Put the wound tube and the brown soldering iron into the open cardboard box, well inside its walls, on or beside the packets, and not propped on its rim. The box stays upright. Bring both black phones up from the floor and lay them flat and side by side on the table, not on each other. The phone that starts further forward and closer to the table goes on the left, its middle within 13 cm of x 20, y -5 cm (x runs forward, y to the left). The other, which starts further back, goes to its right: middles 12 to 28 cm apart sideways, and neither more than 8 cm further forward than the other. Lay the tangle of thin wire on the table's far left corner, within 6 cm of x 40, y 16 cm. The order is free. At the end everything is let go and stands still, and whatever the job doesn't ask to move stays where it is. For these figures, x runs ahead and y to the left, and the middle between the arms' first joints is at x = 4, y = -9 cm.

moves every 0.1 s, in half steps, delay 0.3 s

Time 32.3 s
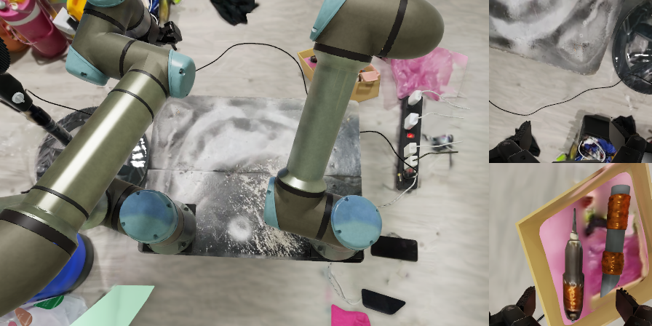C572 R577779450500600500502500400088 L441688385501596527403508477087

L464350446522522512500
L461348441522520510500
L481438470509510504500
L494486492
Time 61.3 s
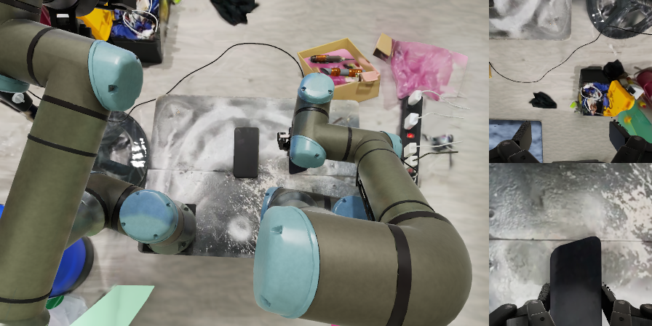C572 R537743333500599488400500503057 L431638374501586551400500503087

R500490500500500500521
R500478500500500500515
R500468500500500500509
R500468500500500500505
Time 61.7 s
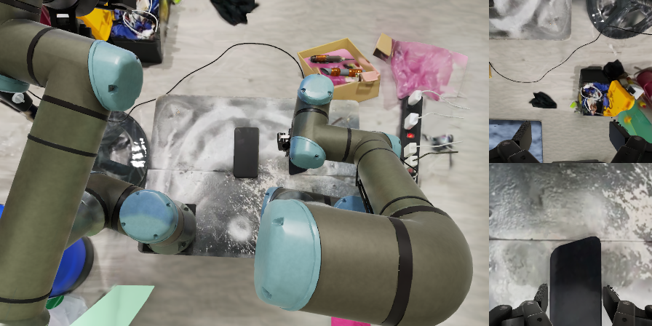C572 R537744333500599488400500503069 L431638374501586551400500503087

R500470500500500500510
R500470502500500500505
R500480502500500500505
R500490502
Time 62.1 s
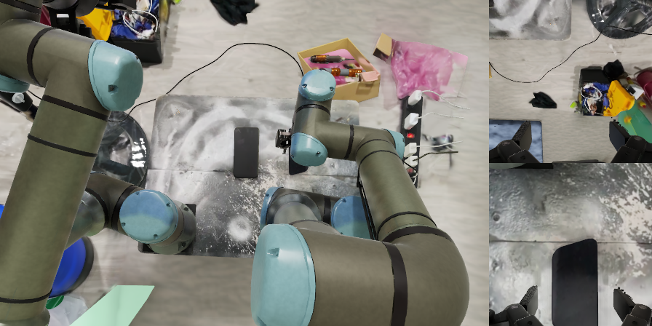C572 R537739333500599488400500503083 L431638374501586551400500503087

R500500500
hold
hold
hold
